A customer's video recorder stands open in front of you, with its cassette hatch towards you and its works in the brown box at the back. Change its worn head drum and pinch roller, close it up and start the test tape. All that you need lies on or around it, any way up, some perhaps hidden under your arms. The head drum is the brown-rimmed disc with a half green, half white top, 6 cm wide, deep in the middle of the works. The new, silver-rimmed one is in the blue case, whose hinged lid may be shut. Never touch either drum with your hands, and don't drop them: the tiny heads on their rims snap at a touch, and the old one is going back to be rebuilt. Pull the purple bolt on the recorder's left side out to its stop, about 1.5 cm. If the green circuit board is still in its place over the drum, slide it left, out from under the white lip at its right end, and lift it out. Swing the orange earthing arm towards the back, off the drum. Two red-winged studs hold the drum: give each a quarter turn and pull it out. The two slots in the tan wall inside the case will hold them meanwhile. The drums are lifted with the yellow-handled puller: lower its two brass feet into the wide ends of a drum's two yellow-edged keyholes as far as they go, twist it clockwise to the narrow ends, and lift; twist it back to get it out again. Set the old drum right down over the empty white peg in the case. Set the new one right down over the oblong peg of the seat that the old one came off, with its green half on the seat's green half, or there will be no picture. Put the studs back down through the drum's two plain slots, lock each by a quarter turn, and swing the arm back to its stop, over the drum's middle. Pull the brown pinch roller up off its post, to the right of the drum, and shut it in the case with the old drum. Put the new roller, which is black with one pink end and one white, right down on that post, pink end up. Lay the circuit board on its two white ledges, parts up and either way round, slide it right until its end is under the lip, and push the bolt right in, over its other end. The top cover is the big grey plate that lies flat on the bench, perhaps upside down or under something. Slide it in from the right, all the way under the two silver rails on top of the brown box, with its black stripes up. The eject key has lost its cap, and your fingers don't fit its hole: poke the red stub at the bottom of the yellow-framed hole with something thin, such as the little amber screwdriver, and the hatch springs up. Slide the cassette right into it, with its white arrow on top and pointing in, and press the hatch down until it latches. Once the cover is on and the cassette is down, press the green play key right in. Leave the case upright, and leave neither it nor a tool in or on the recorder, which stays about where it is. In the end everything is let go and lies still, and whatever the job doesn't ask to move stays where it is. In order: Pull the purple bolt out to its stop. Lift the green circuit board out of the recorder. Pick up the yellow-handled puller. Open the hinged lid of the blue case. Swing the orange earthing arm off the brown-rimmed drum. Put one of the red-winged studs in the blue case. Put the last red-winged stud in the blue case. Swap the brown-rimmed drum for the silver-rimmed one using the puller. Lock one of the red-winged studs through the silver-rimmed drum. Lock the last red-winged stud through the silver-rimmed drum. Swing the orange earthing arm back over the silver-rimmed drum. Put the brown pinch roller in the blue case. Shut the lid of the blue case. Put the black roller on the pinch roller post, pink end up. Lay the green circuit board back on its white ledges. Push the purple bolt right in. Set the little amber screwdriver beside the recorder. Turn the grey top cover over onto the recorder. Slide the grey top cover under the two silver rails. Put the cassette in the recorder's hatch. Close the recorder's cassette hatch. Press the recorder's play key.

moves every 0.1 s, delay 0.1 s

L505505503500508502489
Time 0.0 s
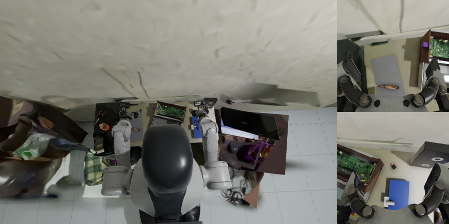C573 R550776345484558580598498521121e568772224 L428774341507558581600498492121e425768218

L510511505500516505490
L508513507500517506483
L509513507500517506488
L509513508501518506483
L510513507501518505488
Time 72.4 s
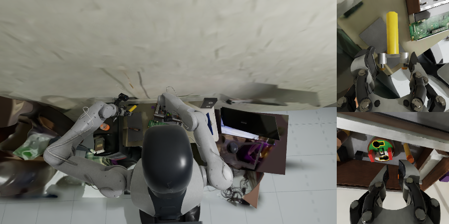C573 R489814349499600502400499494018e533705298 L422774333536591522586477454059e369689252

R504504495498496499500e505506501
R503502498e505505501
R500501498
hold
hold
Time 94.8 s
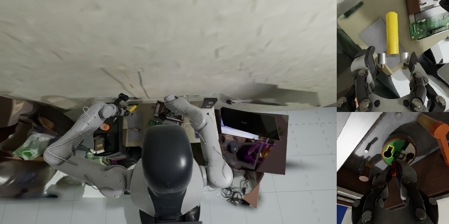C573 R501823349501600500442501582007e544716299 L422774333536591522586477454058e369689252

R499500501500518501500
R500500501500518501500
R501500501500518500500
R501500501500519500500
R501500501500519500500
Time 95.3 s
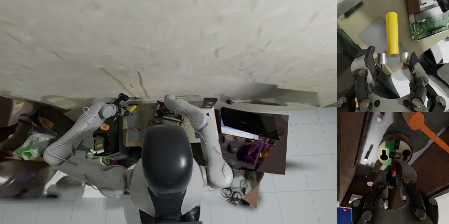C573 R501823349501600499472501596007e544717299 L422774333536591522586477454058e369689252

R501500501500510500500
hold
hold
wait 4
R500500501501502500508
R500499501501503500500
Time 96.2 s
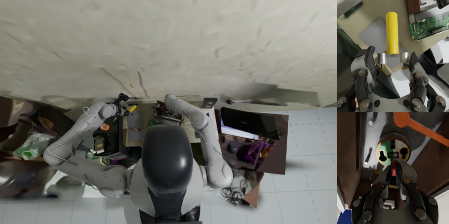C573 R501823349500600500484501599007e545718299 L422774333536591522586477454058e369689252

R500497500
R499496500
R499495500
R499495500
R499494500
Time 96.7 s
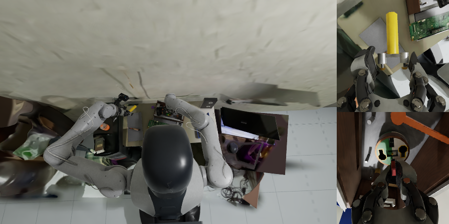C573 R501822349501600500486500599007e546717299 L422774333536591522586477454058e369689252

R499494500
R499497500
hold
hold
hold
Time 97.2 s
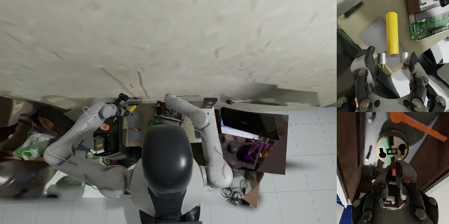C573 R501820350501600500486500599007e547715300 L422774333536591522586477454058e369689252

R499491500500500500490
R500482500
R502464500
R505451498
R514446494
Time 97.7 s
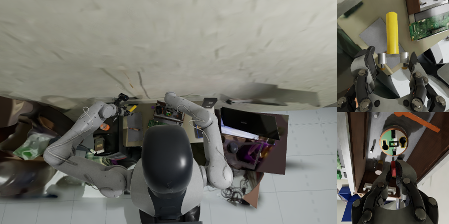C573 R502811349501600499486501599007e551709301 L422774333536591522586477454058e369689252

R523448490
R530468486e546478496
R532485485e544492494
R532496481499501501494
R522497488
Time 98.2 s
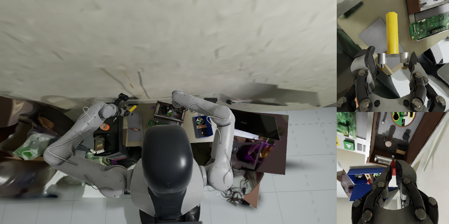C573 R514794342501600500486500599007e570696300 L422774333536591522586477454058e369689252

R522498488
R527499484
R533500482
R523500487
R523500487e525502488
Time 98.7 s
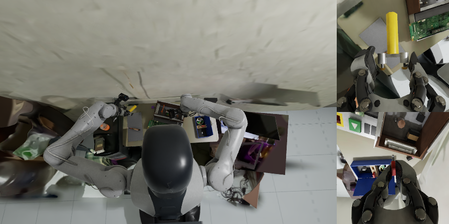C573 R527794335501600500486500599007e584693295 L422774333536591522586477454058e369689252

R528499484500501500494e531503484
R532500481
R522500487
R522500487
R527501484
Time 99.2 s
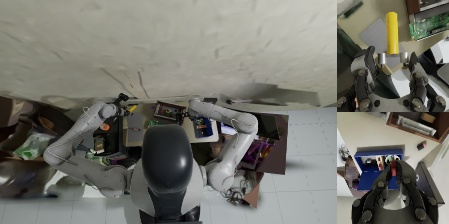C573 R540794328501600500487500599007e597694288 L422774333536591522586477454058e369689252

R533502481
R522501486
R518510489
R520520488e516516486
R523525484e516518485
